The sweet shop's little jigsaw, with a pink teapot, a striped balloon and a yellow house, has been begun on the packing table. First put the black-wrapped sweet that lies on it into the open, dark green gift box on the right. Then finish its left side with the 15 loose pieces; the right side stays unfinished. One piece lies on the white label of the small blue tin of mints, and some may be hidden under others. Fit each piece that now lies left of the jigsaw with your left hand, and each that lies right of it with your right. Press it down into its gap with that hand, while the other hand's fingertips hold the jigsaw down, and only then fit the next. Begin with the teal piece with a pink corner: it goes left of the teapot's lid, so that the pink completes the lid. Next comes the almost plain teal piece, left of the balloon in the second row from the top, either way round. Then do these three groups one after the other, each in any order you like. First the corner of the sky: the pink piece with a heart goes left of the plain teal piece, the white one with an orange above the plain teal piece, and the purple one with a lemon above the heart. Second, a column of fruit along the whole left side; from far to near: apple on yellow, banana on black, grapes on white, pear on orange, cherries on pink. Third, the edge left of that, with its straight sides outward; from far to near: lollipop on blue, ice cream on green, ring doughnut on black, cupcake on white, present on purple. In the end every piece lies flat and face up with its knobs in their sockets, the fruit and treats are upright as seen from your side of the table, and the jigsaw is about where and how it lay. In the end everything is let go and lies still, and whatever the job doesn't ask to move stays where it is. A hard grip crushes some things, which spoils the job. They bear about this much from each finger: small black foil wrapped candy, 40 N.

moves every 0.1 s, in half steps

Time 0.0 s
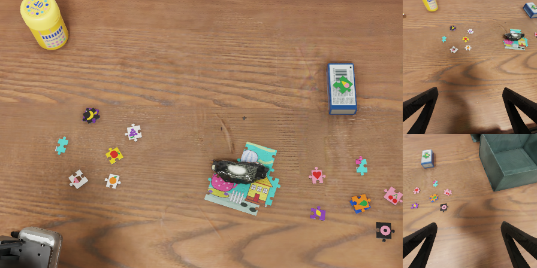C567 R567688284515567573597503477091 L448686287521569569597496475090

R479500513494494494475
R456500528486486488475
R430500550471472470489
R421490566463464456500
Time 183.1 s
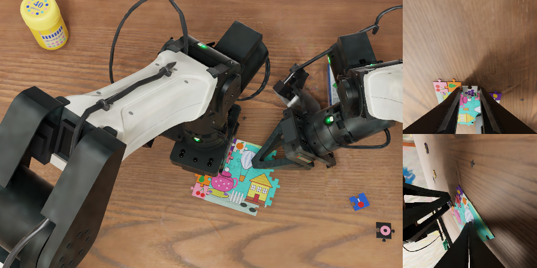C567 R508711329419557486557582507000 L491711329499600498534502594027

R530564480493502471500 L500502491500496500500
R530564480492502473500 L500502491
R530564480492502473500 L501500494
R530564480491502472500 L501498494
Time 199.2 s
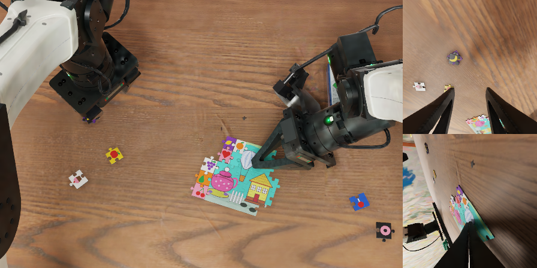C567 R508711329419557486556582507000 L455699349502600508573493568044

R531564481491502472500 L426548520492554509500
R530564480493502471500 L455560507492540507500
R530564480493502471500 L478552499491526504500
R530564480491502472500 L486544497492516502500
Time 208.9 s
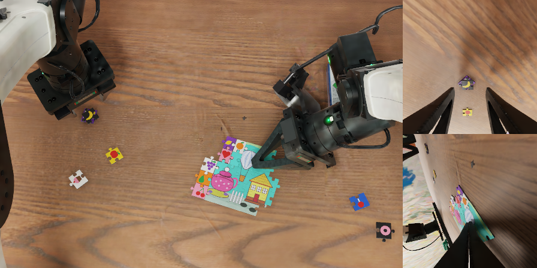C567 R507711329419557486556582507000 L447707351501600504585497553043

R531564481493502471500
R531564481492502470500
R531564481492502470500
R531564481493502471500 L498510495497498501500
R531564481493502471500 L499518490495496502500
R530564480492502470500 L498522487493496501500
R530564480492502470500 L498522487495494502500
R531564481492502470500 L498520487495496502500
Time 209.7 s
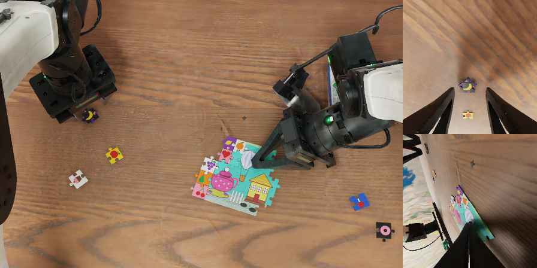C567 R507711329419557486556582507000 L447710350500600502584499554043

R531564481492502470500 L499522486493496501500
R531564481493502471500 L499520486493498501500
R531564481493502471500 L498518487495498502500
R531564481492502470500 L498514487
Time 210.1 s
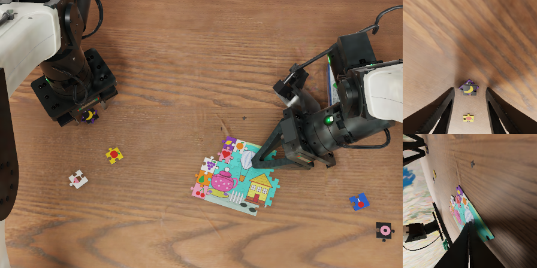C567 R507711329419557486556582507000 L447711349500600500584500554043

R530564480491502472500 L498514487
R530564480493502471500 L498514487
R530564480493502471500 L498514487
R531564481492502470500 L499514486
R531564481492502470500 L499514486
R531564481493502471500 L499510490
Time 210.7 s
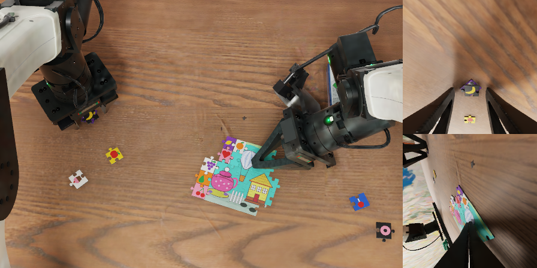C567 R507711329419557486556582507000 L446713348500600498584501555043

R531564481492502470500 L500504496
R530564480492502470500
R530564480493502471500
R531564481492502470500
R531564481492502470500
R531564481493502471500
R531564481493502471500
R531564481492502470500
R530564480492502470500
R530564480493502471500
R531564481492502470500
R531564481491502472500
R531564481493502471500
R531564481493502471500
R530564480492502470500
R530564480492502470500 L500498500
R531564481492502470500
R531564481492502470500
R531564481492502470500
R531564481493502471500
R531564481492502470500
R530564480492502470500
R530564480493502471500
R531564481492502470500
R531564481491502472500
R531564481493502471500
R531564481493502471500 L501496503
R530564480492502470500
R530564480492502470500
R531564481492502470500 L501496503
R531564481492502470500 L501496503
R531564481493502471500 L500496504
R531564481493502471500 L500496504
R531564481492502470500 L500496504
R530564480491502472500 L500496504
R530564480492502470500 L500496504
R530564480492502470500 L500498504
R531564481493502471500 L500498504
R531564481492502470500 L500496504
R531564481492502470500 L501498503
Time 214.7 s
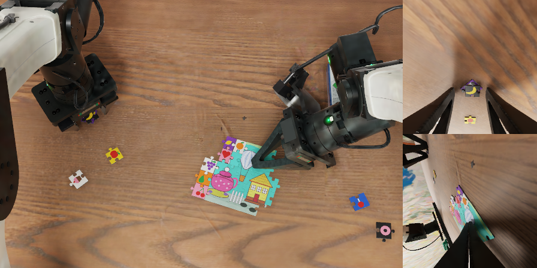C567 R507711329419557486556582507000 L446713348500600498583501555044

R531564481492502470500 L501498503
R531564481492502470500
R531564481493502471500
R531564481493502471500 L500500500500500500473
R531564481492502470500 L500500500500500500473
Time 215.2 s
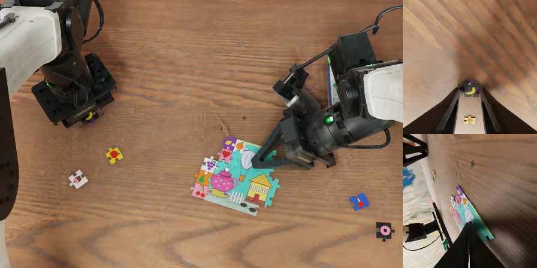C567 R507711329419557486556582507000 L446713348500600499583501555029

R530564480491502472500 L500500500500500500487
R530564480492502470500 L500500500500500500490
R530564480492502470500 L500500500500500500490
R531564481492502470500 L500500500500500500490
R531564481492502470500
R531564481492502470500
R531564481493502471500
R531564481493502471500
R531564481492502470500
R530564480492502470500
R530564480493502471500
R531564481492502470500
R531564481492502470500 L500500500500500500514
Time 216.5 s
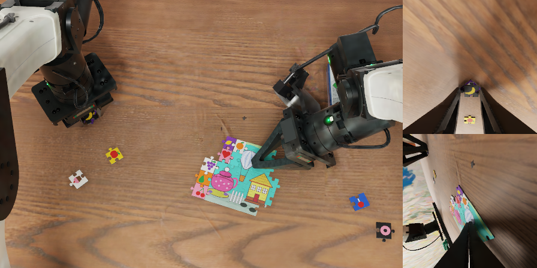C567 R507711329419557486556582507000 L446713348500600499583501555029

R531564481493502471500 L500500500500500500512
R531564481492502470500 L500500500500500500508
R531564481492502470500
R531564481492502470500 L500488504504500500500
R531564481493502471500 L501478507507500499500
R531564481493502471500 L500466512510500499500
R530564480492502470500 L501454514514500499500
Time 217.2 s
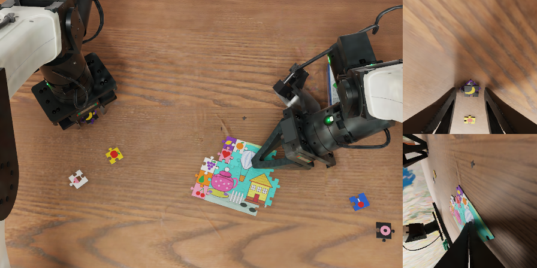C567 R507711329419557486556582507000 L446712348500600499583500555039

R530564480492502470500 L501456514514500499500
R531564481493502471500 L500462512513500498500
R531564481492502470500 L499474506507500499500
R531564481492502470500 L501480503
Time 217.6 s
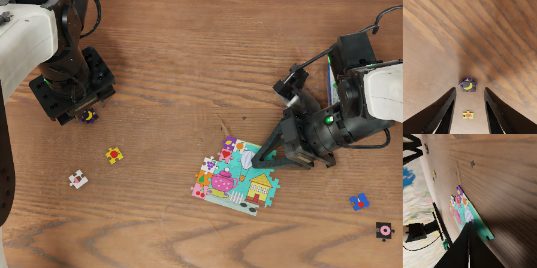C567 R507711329419557486556582507000 L447710349501600502583498555039

R531564481493502471500 L500480504
R531564481493502471500 L501480507507500499500
R530564480491502472500 L500482504
R530564480492502470500 L499488502
R530564480492502470500
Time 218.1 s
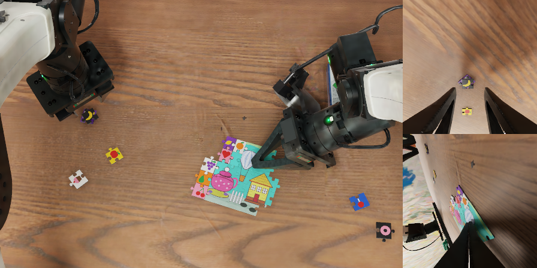C567 R507711329419557486556582507000 L447707350501600505583496555039

R531564481493502471500 L499504497
R531564481492502470500 L500504496
R531564481492502470500 L500504496
R531564481492502470500 L499504497
R531564481492502470500 L500504496
R531564481492502470500 L500504496
R531564481492502470500 L499504497
R531564481492502470500 L499504497
R531564481493502471500 L500504496
R531564481493502471500 L500504496
R530564480491502472500
R530564480492502470500
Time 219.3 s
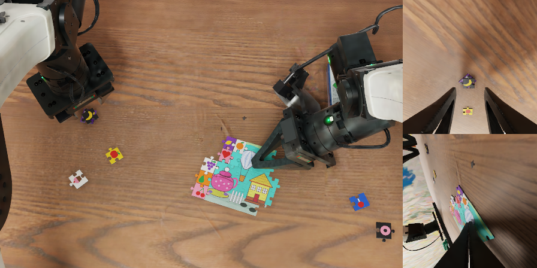C567 R507711329419557486556582507000 L447707349501600504583497555039

R530564480492502470500
R531564481492502470500 L500502500498500499505
R531564481492502470500 L500504500497500501505
R531564481492502470500 L502504501
R531564481493502471500 L499504502
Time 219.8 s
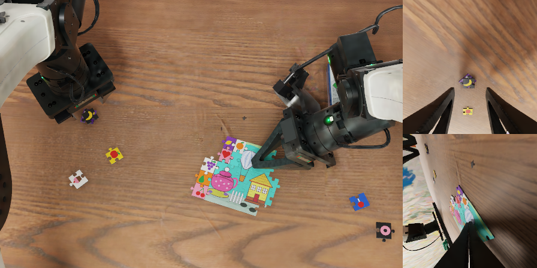C567 R507711329419557486556582507000 L447707349501600505583497555044

R531564481492502470500 L499504502
R531564481492502470500 L499504502
R531564481493502471500 L499504502
R531564481493502471500 L499504502
R530564480491502472500 L501504503
R530564480492502470500 L500504504
R530564480493502471500 L500504504
R531564481492502470500 L499504502
R532564479491502472500 L500504500
R531564481492502470500
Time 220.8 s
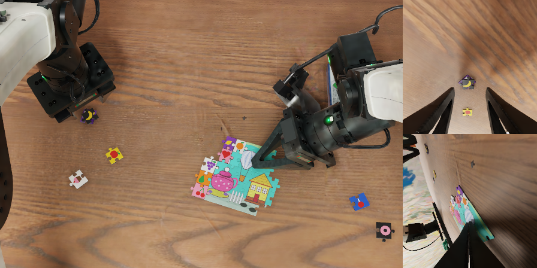C567 R507711329419557486556582507000 L447707350501600504583497555044

R530564480492502470500
R530564480493502471500
R531564481492502470500
R531564481492502470500 L499508497497500498500
R531564481492502470500 L498516495494500499500
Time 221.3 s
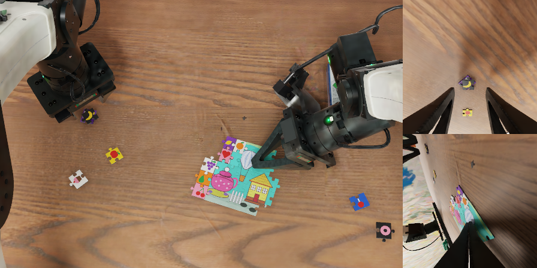C567 R507711329419557486556582507000 L446708350500600503583498555044

R530564480492502470500 L501520494494502499500
R531564481493502471500 L500516496
R531564481492502470500 L500514496496502500500
R531564481491502472500 L500514496
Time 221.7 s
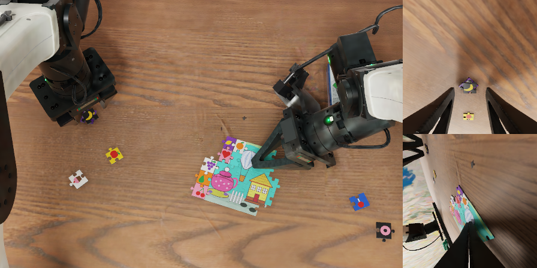C567 R507711329419557486556582507000 L446711349500600500583500555044

R531564481493502471500 L500512496
R530564480492502470500 L500510496497502498500
R530564480492502470500 L499510493
R531564481492502470500 L500510496
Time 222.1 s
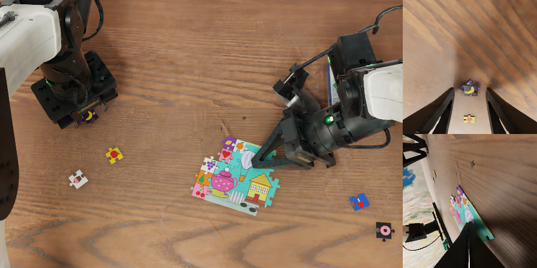C567 R507711329419557486556582507000 L446712348500600499583501555044

R531564481492502470500 L500508496
R531564481492502470500 L500506496
R531564481492502470500 L500506496
R531564481493502471500 L500506496
R531564481493502471500 L500506496
R530564480492502470500 L500504496
R530564480492502470500 L500504496
R531564481492502470500 L500504496
R531564481492502470500 L500504496
R531564481492502470500 L500504496
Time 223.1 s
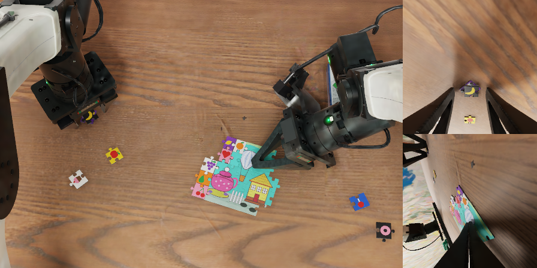C567 R507711329419557486556582507000 L446713348500600498584501555044

R531564481492502470500 L500504496
R531564481492502470500 L500504496
R531564481493502471500 L500504496
R531564481493502471500 L499502497
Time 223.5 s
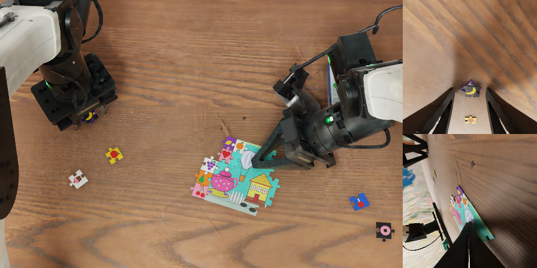C567 R507711329419557486556582507000 L446713348500600498584501554044

R531564478491502472500
R530564480492502470500
R530564480492502470500
R530564480492502470500 L500500500499500502473
R531564481492502470500 L500500500499500502473
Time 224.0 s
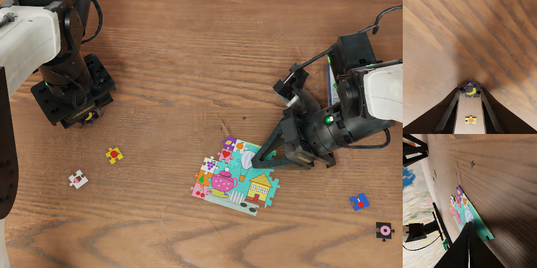C567 R507711329419557486556582507000 L446713348500600498584501554029

R531564481492502470500 L500500500499500502487
R531564481492502470500 L502500501499500502490
R531564481492502470500 L502500501500500500490
R531564481492502470500 L502500501500500500490
R531564481493502471500
R531564481492502470500
R531564481491502472500
R531564481492502470500
R530564480493502471500
R530564480492502470500
R531564481492502470500
R531564481492502470500
R531564481492502470500 L500500500500500500514
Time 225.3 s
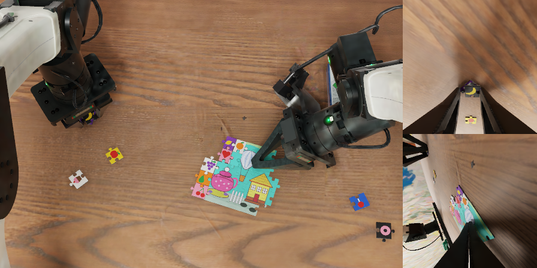C567 R507711329419557486556582507000 L446713348500600498584501554029

R531564481492502470500 L500500500500500500512
R531564481492502470500 L500498500500500500508
R531564481493502471500
R530564480492502470500 L500488504504500500500
R530564480492502470500 L500476509507500499500
R531564481492502470500 L500466512510500499500
R531564481492502470500 L501454514514500499500
R531564481492502470500 L503454515514500499500
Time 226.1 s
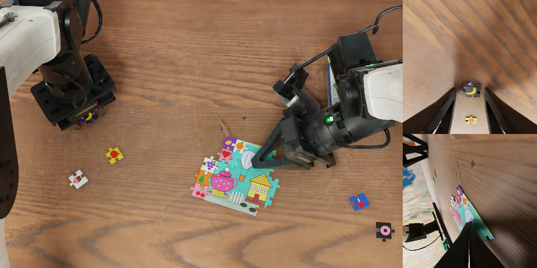C567 R507711329419557486556582507000 L446713348500600498584501554039

R531564481492502470500 L501456514514500499500
R531564481492502470500 L501458514513500498500
R531564481492502470500 L499460513513500498500
R531564481493502471500 L502460513513500498500
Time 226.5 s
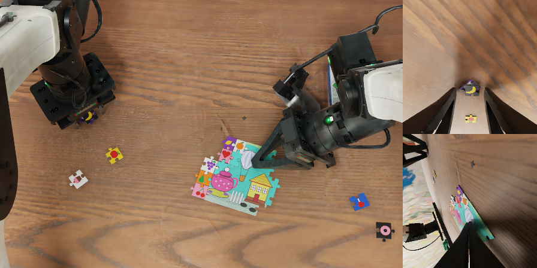C567 R507711329419557486556582507000 L446712348500600499584500554039

R531564481492502470500 L502460513513500498500
R531564481492502470500 L501466510510500499500
R531564481492502470500 L500482504
R530564480492502470500
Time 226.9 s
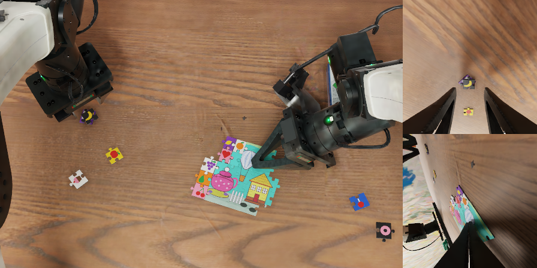C567 R507711329419557486556582507000 L446707350501600504584497554039

R530564480492502470500
R531564481492502470500
R531564481492502470500 L500502500500500500505
R531564481492502470500 L500502500499500502505
R531564481492502470500
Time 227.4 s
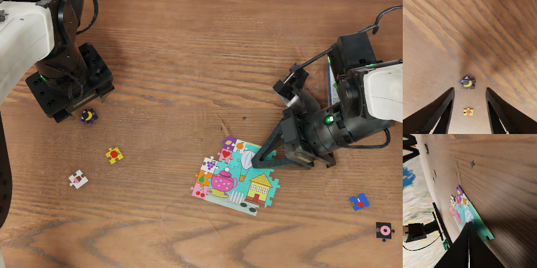C567 R507711329419557486556582507000 L446707350501600504584497554043

R531564481492502470500 L500502500
R531564481492502470500
R531564481492502470500
R531564481492502470500
R531564481493502471500
R531564481493502471500
R531564481492502470500
R531564478492502470500
R530564480492502470500
R531564481492502470500 L499512497496498500500
R531564481492502470500 L499520497496498500500
R531564481492502470500 L501524498493498501500
R531564481492502470500 L501528494491498500500
R531564481492502470500 L501530494493498501500
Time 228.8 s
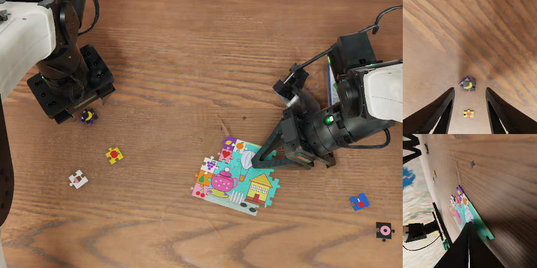C567 R507711329419557486556582507000 L446709349501600502584498554043

R531564481492502470500 L501528494493498501500
R531564481492502470500 L499526493493498501500
R531564481492502470500 L499526493493498501500
R531564481492502470500 L499524493493498501500
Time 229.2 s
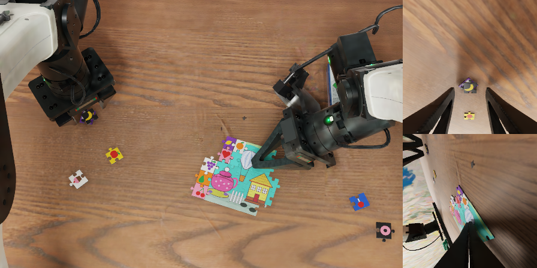C567 R507711329419557486556582507000 L446710349501600501584499555043

R531564481492502470500 L499522493493498501500
R531564481492502470500 L499522493493498501500
R531564481492502470500 L500518496
R531564481492502470500 L499516497
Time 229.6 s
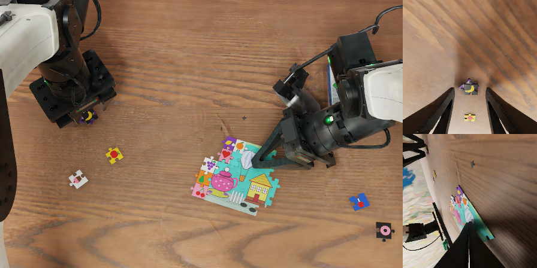C567 R507711329419557486556582507000 L446711349500600500584500555043

R531564481492502470500 L499514497
R531564481492502470500 L501514498
R531564481492502470500 L501512498
R530564480492502470500 L500506500
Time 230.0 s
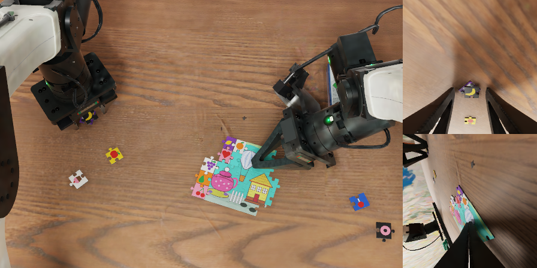C567 R507711329419557486556582507000 L446713348500600498583501555043

R530564480492502470500
R531564481492502470500
R531564481492502470500
R531564481492502470500 L500502500500500500473
R531562481493502471500 L500502500500500500473
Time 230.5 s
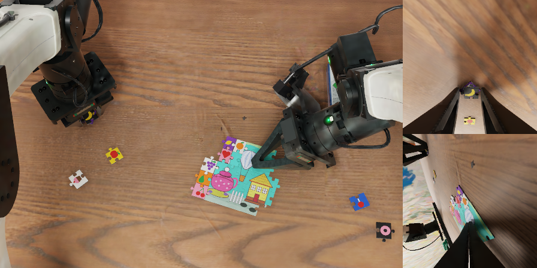C567 R507711329419557486556582507000 L446713348500600498583501555029

R531564481492502470500 L500500500500500500487
R531564481492502470500 L501500498500500500490
R531564481492502470500 L500500500500500500490
R531564481492502470500 L498502499500500500490
R531564481492502470500
R531564481493502471500
R531564481492502470500
R530564480492502470500
R530562480492502470500
R531564481492502470500
R531564481492502470500
R531564481492502470500
R531564481492502470500
R531564481492502470500
R531564481492502470500
R531564481492502470500
R531564481492502470500
R531564481492502470500
R531564481492502470500
R531564481492502470500
R531564481492502470500
R531564481492502470500
R531564481492502470500
R531564481492502470500
R531564481492502470500
R530564480492502470500
R530564480492502470500
R531564481492502470500 L500500500500500500514
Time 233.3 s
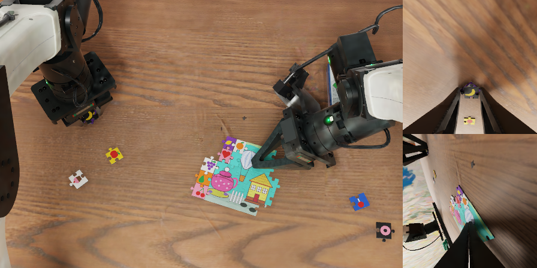C567 R507711329419557486556582507000 L446713348500600498583501555029

R531564481492502470500 L500500500500500500512
R531564481492502470500 L499500502500500500508
R531564481492502470500
R531564481492502470500 L503490506504500498500
R531564481492502470500 L503478511508500498500
R531564481492502470500 L504466514511500497500
R531564481492502470500 L504456518515500497500
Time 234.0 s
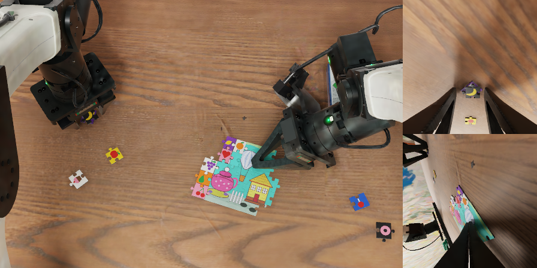C567 R507711329419557486556582507000 L446713348500600498583502555039

R531564481492502470500 L504456518515500497500
R531564481492502470500 L504456521515500497500
R531564481492502470500 L504460521514500496500
R531564481492502470500 L504464521513500498500
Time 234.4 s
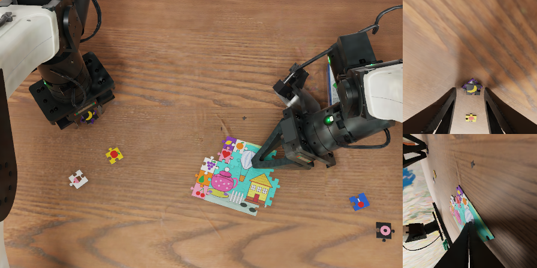C567 R507711329419557486556582507000 L446712348500600498583501555039

R531564481492502470500 L504466521513500498500
R531562481492502470500 L503466520513500498500
R530564480492502470500 L504468518511500497500
R530564480492502470500 L503478515508500498500
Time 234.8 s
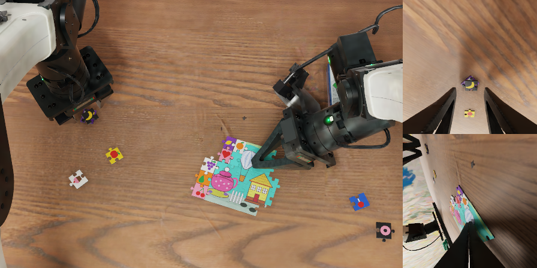C567 R507711329419557486556582507000 L446709349500600502583499555039

R531564481492502470500 L503490511
R531564481492502470500 L501494510
R531564481492502470500 L501494510
R531564481492502470500 L502494508
R531564481492502470500 L502496508
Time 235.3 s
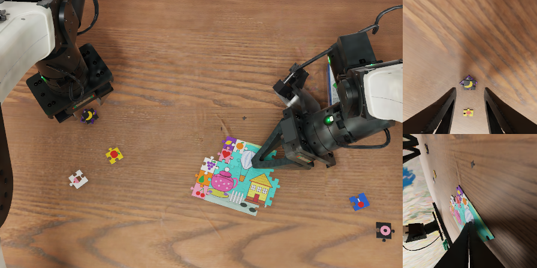C567 R507711329419557486556582507000 L446708350501600503583498555039

R531564481492502470500 L500498504
R531564481492502470500 L500498504
R531564481492502470500
R531564481492502470500
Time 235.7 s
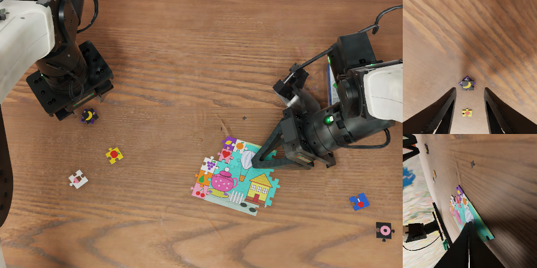C567 R507711329419557486556582507000 L446707350501600504583497555039

R531564481492502470500
R531564481492502470500
R531564481492502470500 L499502497499500502505
R531564481492502470500 L500502496497500501505
R531564481492502470500 L500502496
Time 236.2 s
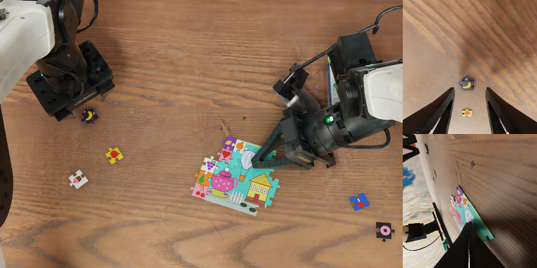C567 R507711329419557486556582507000 L446707350501600504583497555043

R530564480492502470500 L500502496
R530564480492502470500 L499504493
R531564481492502470500 L499504493
R531564481492502470500 L498504495
R531564481492502470500 L498504495
R531562481492502470500 L500502496
R531564481492502470500 L500502496
R531564481492502470500 L499502497
R531564481492502470500 L499502497
R531564481492502470500 L499502497
R531564481492502470500
R531564481492502470500
R531564481492502470500
R531564481492502470500
R531564481492502470500 L500512496497500501500
R531564481492502470500 L500518491495500502500
R531564481492502470500 L500524488493500501500
R531564481492502470500 L500528488493500501500
R531564481492502470500 L499532486490502501500
R530564480492502470500 L499538481488500500500
R530564480492502470500 L498538483488500500500
R531564481492502470500 L499536481490500501500
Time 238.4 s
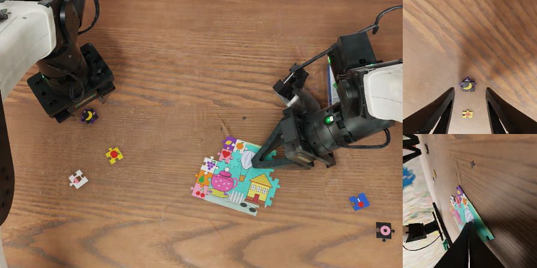C567 R507711329419557486556582507000 L446709350501600502583498555043

R531564481492502470500 L498534483490502501500
R531564481492502470500 L498534483490500501500
R531564481492502470500 L499534481490500501500
R531564481492502470500 L498532483490500501500
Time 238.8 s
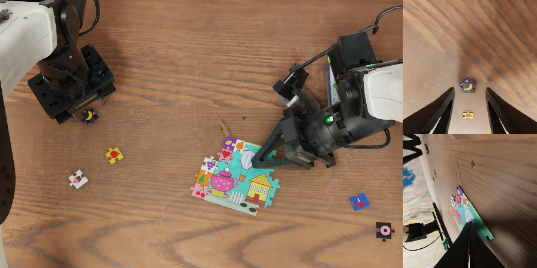C567 R507711329419557486556582507000 L446710350501600502583499555043

R531564481492502470500 L500530484490500501500
R531564481492502470500 L500530484490502501500
R531564481492502470500 L500528484490500501500
R531564481492502470500 L501522487493500501500
R531564481492502470500 L500514491
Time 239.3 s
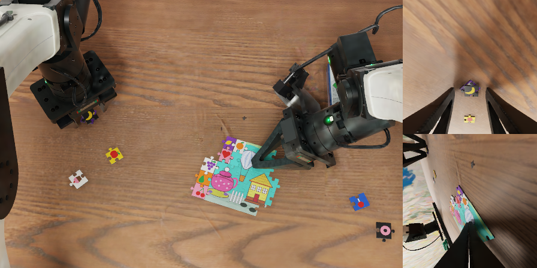C567 R507711329419557486556582507000 L446712348500600498583501555043

R531564481492502470500 L499508493
R531564481492502470500 L500504496
R531564481492502470500
R531564481492502470500
R531564481492502470500
R531564481492502470500 L500500500
R531564481492502470500
R530564480492502470500
R531564481492502470500
R531564481492502470500
R531564481492502470500
R531564481492502470500
R531564481492502470500
R531564481492502470500
R531564481492502470500 L500498500
R531564481492502470500
R531564481492502470500
R531564481492502470500
R530564480492502470500
R530564480492502470500
R531564481492502470500
R531564481492502470500
R531564481492502470500
R531564481492502470500
R531564481492502470500 L501498503
R531564481492502470500
R531564481492502470500 L501496503
R531564481492502470500 L501496503
R531564481492502470500 L500498504
R531564481492502470500 L500498504
R531564481492502470500 L500498504
R531562481492502470500 L500498504
R531564481492502470500 L501498503
R531564481492502470500 L501498503
R531564481492502470500 L501498503
R530564480492502470500 L501498503
R530564480492502470500 L501498503
R532564479492502470500 L501498503
R531564481492502470500 L501498503
R531564481492502470500 L501498503
R531564481492502470500 L501498503
R531564481492502470500 L501498503
R531564481492502470500 L501498503
R531564481492502470500
R531564481492502470500
R531564481492502470500
